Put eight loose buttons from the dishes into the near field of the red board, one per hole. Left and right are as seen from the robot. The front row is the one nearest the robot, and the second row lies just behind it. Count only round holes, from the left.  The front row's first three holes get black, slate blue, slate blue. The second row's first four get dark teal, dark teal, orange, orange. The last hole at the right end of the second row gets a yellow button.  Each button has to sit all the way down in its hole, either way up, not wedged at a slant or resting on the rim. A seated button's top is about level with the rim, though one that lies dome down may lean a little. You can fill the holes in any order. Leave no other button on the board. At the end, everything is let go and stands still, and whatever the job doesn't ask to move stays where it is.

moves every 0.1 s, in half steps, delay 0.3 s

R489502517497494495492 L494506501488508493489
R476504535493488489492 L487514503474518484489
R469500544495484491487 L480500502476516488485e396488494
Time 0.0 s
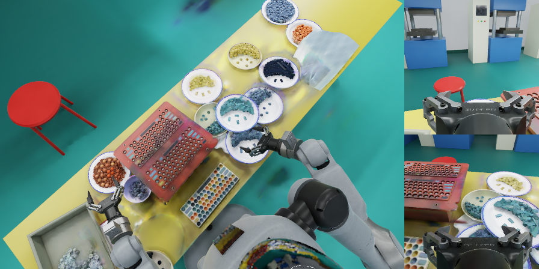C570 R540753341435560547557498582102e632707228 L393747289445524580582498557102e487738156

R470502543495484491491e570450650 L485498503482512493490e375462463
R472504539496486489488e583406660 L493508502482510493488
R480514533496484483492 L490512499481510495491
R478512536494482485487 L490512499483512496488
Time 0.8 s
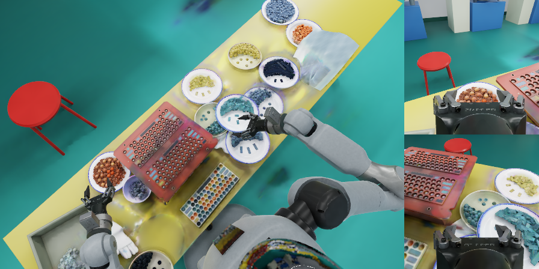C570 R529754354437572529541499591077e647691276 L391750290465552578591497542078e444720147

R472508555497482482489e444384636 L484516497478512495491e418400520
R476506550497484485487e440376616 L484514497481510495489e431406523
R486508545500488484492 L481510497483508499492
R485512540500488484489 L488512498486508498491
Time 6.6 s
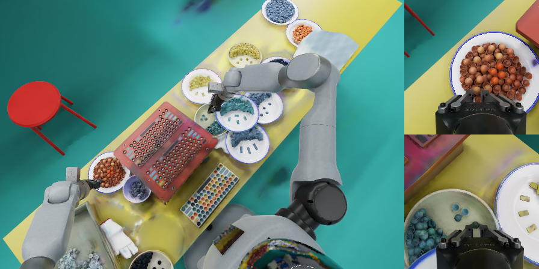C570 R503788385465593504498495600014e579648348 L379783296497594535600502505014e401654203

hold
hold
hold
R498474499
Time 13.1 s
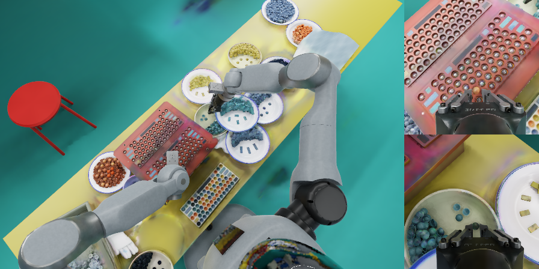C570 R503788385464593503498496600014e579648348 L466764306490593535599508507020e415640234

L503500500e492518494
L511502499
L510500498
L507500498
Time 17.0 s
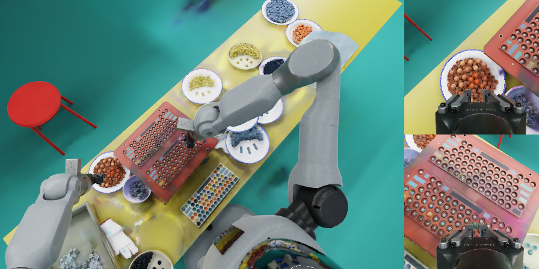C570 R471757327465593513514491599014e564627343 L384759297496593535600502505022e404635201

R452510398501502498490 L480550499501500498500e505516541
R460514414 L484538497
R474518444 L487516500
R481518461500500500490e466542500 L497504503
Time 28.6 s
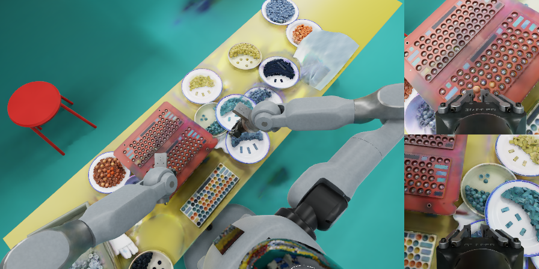C570 R527759348472593522555497583020e631647322 L458759302490593535599508507014e417627229

R570500553500512497500e472422487
R580498564500514500500e470422486
R602502577503516497500
R608502582503518497500
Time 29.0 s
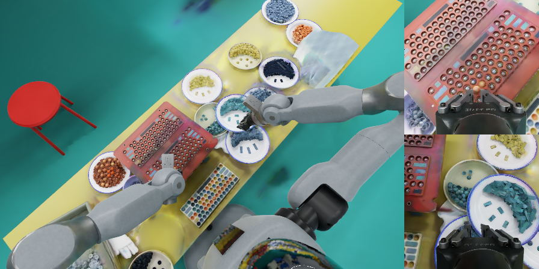C570 R538759357473593524561497580020e627628320 L463761302490593535599508507014e417630232

R612500588503520497505 Le489516494
R612498588501520498505 Le489518494
R604514581501518498500 L504502498
R598528579501516498500
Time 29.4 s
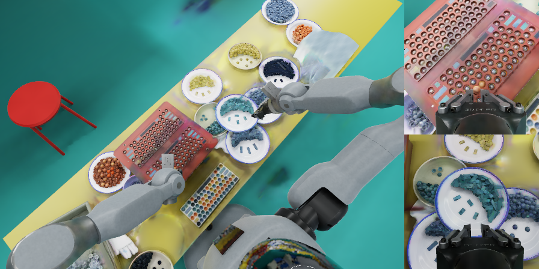C570 R557759371477593527569497572021e623617317 L462761302490593535599508507014e416631232

R576556558500512500500
R562574547501510498500
R542578527500508500500
R532568524 Le492514494
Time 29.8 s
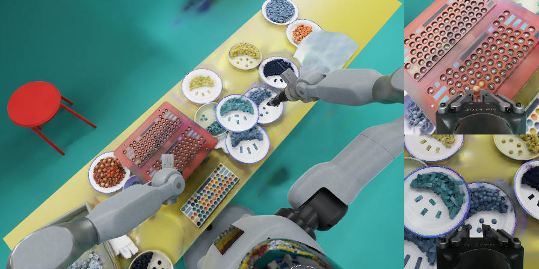C570 R577762387481593530577496563024e624619317 L463761302490593535599508507014e415632231

R523552519500504500500 Le491516492
R517538514
R506518508
R502508501
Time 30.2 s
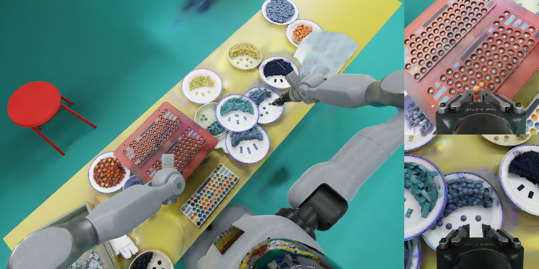C570 R585776393483593531580495560024e628632321 L463761302490593535599508508014e415634230

hold
hold
hold
hold
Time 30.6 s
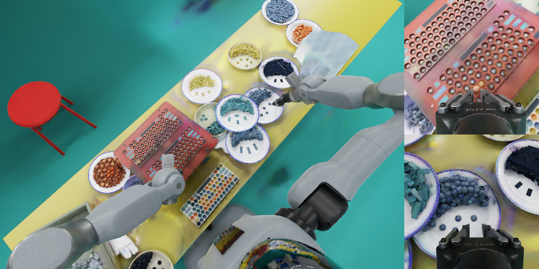C570 R587779395483593532581495559024e629636321 L463761302490593535599508507014e414634230

hold
hold
hold
R492512509 L498508499
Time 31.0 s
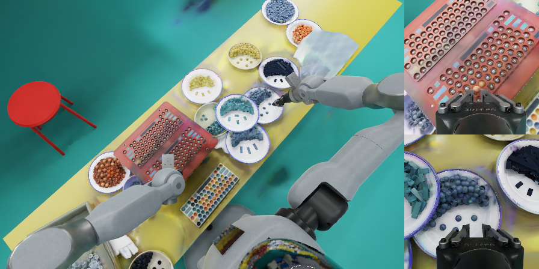C570 R587780395483593531581495559024e629638321 L463761302490593535599508507014e414635230

R485526518 L498518496
R485532518 L497518497
R488530514 L497514500
R495524509 L499506504
R499518504 L500504503
R500508503 Le496512499
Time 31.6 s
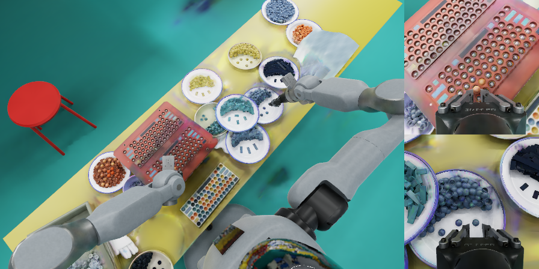C570 R584785397483594531580495559024e631645321 L463763301490593535599508507014e414636230

Le495512496
hold
hold
hold
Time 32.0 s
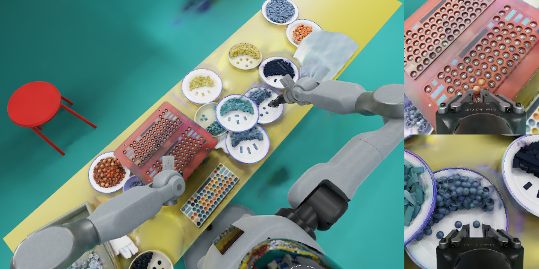C570 R584788398482593531581496559024e633650321 L463764301490593535599508507014e413638231

hold
hold
hold
R500500500499500502484 L500500500500500500514
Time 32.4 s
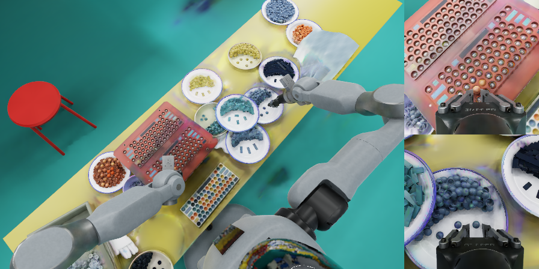C570 R584788398483593531581495559024e633651321 L462764302490593535599508507014e413638230

R500500500499500502484 L500500500500500500506
R502500501500500500489
R500500500500500500494
R498500499500500500494
R498500499500500500494
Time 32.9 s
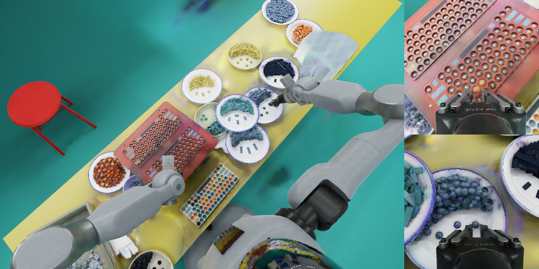C570 R584788398482593531581496559015e633651321 L463764302490593535599508507020e413638230

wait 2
L493500502
L486498504498498499500
L487498503
L492498504
L504500501
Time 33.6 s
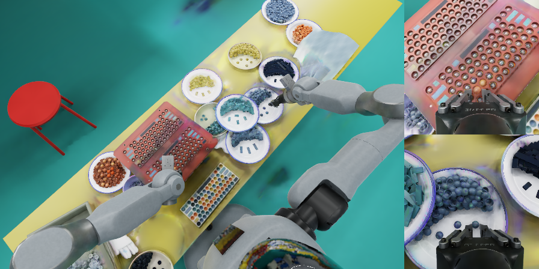C570 R584788398483593531581496559015e633651321 L462764302490593535599508507020e413638230

L510500501
L508498499
L505498497
L497498495
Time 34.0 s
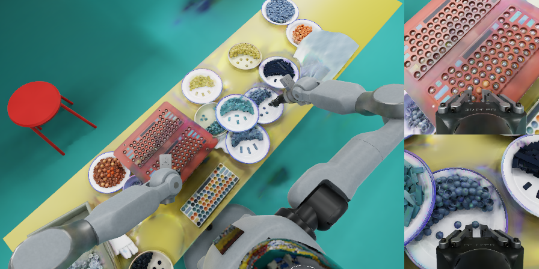C570 R584788398483593531581496559015e633651321 L461764302490593534599508508020e413638229

L490498497
L491500498
L498504499e497510497
L501506498e497512500
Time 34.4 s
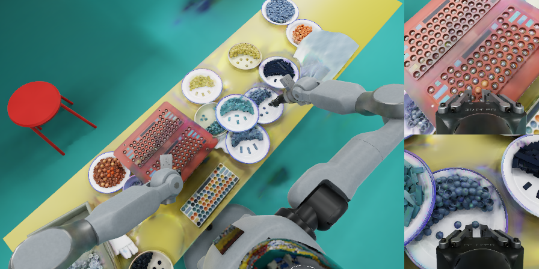C570 R584788398483593531581496559015e633651321 L461764302490593534599507508020e413638229

L501508498
hold
hold
hold
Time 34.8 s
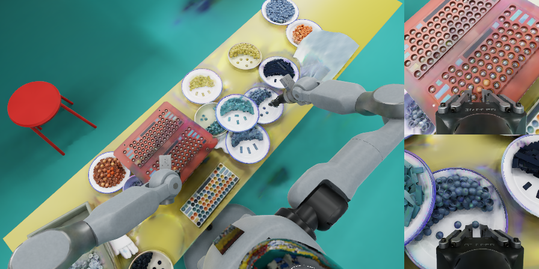C570 R584788398483593531581496559015e633650321 L460765301490594534599507508020e412639228

hold
R497474497 L498476493500504500500
R492450494 L496450486500508500500
R489410491501496498490 L494460448500526500500
R486388483 L495486412500544497500
R467384470501492498490 L493510390495546496500
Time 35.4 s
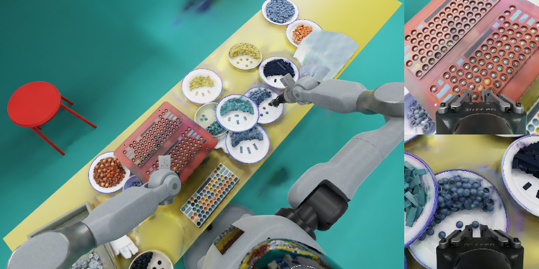C570 R583785397482593531581496558015e631646321 L459762301490594534599508507020e411638225

R449394452500488500490 L495514397497542497500
R420438428498484499490e468422482 L496516405497540497500e496466429
R403474414500482497490e475458495 L496516408497538497500e505454444
R391500399498480499490 L491514414498538499500
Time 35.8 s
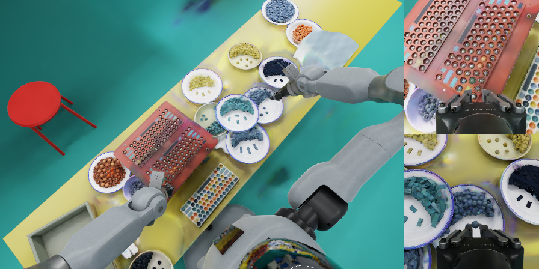C570 R578763393481593531579495561014e625624319 L456759286501593536597507478020e406633208

R390502401499480502490 L492514413497536497500
R389502402499480502490 L492514413497536497500e510468451
R390502401499480502490 L491514411497538497500e513464459
R390502403499480502490 L488516402497542497500
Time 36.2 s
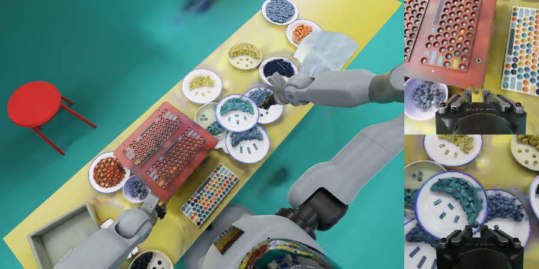C570 R557757376479593530570493571014e621616318 L454763267514594533585506447020e406626193

R393502403498480499490e474530541 L488516399497544497500
R404502415499482502490e461520543 L486520389497548497505
R418502424500484500490 L484524382497552497505
R430504434498486499490 L481532382496546499500
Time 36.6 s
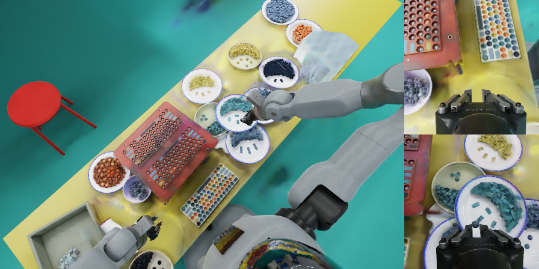C570 R535757357476593527561493579014e619621323 L451767249524594525564504423020e408621184

R429502435500486500490 L480534390496544499500e499512460
R421502432500486500490 L486534405496536499500e495524456
R412502419498482499490 L486534423497526500500
R404502412501480498490 L492526444498518499500
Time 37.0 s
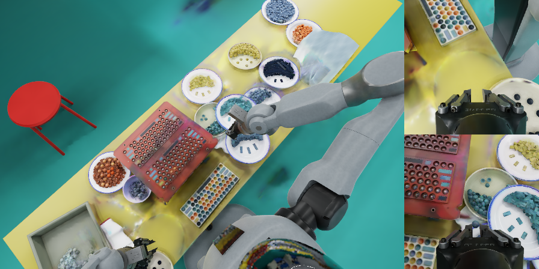C570 R520757345474593526553492584014e608624332 L448773226533594513530502405022e409619178

R398504407501478498490 L494520461498512499500
R394504402500478500490 L497510482e499518470
R392502408500480500490e361518520 L499502494e499518460
R392502410501480498490e365524509 L499498504
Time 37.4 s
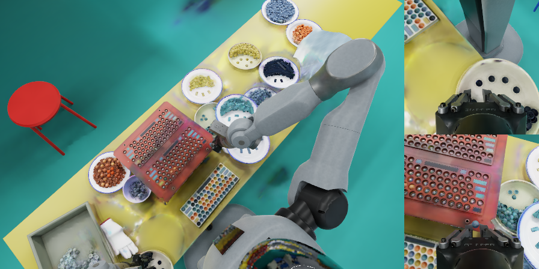C570 R503757330472593523545491589014e588622339 L447778215535594507516501401022e408622174

R391502409502480501490 L498498506
R394500412502480501490
R400502417502482501490 Le501516467
R413506433502484501490 Le502520460
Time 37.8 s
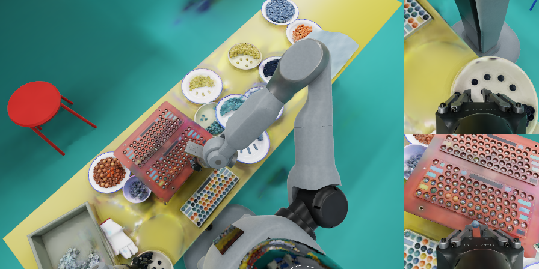C570 R482758311470593520532491594014e560624342 L447779213535593506514501401022e408625169

R430512444500488500490
R450516463500492500490e454544496
R464516475e472550505
R485512487 Le503516469
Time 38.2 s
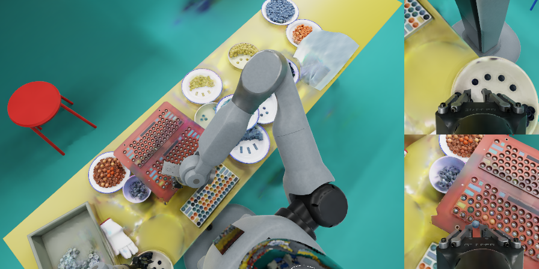C570 R464759296467593517521490597014e537628338 L446779213535594506514501401022e408627166

R491504495 Le503516471
R497500500
hold
hold
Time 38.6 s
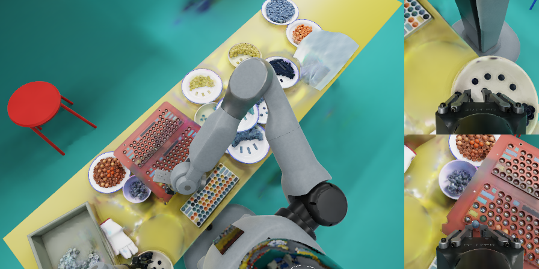C570 R458761291467593516518490598014e531634338 L446779213535594506514501401022e408628164

hold
hold
hold
hold
hold
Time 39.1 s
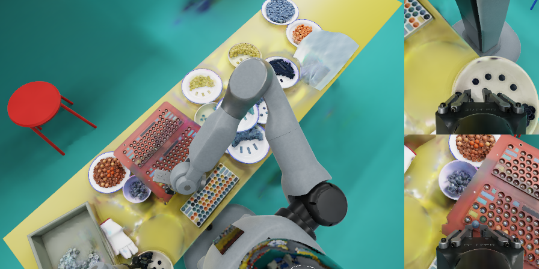C570 R458761291467593516518490598014e531634338 L446779213535594506514501401022e408629163

R500512500 L513512500
R500522500 L524524502
R502522501 L530528502
R502518501e505534512 L526528503e490542497
R500510500e510536513 L514524502e493536489
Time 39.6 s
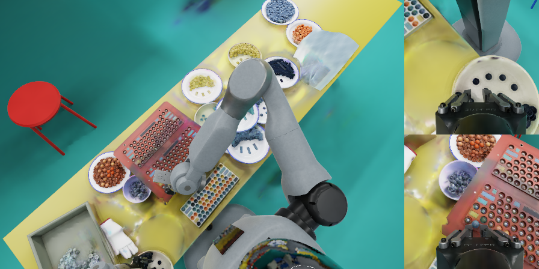C570 R458763291466593516518490598014e531636338 L448781214534594506514501401022e408631163

R501504498 L504520501
L496512499
L496504499
hold
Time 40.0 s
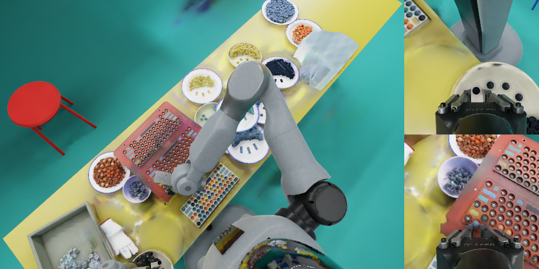C570 R458765291467593516518490598014e531640340 L452785214535593506514501401022e406637163

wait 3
R499500502500498500514 L500502500
R500500500500498500506 L500504500
hold
Re503510503
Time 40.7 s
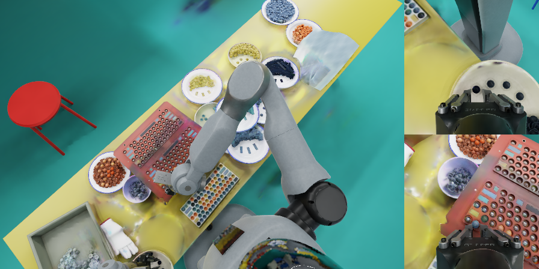C570 R458765291467593516518490598015e532641340 L451786214535594506514501401022e405638164

R498500509e508512506
R497498513501500498500
R497498513 Le503508484
R496498507 Le504508483
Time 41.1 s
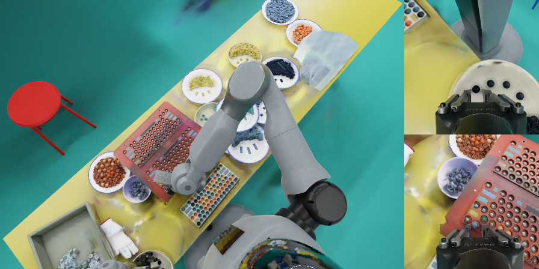C570 R458765292466593516517490598020e532641340 L451787214535594506514501401022e405638164

R497498500e506518505
R497498495e503522505
R499500494
R501500496
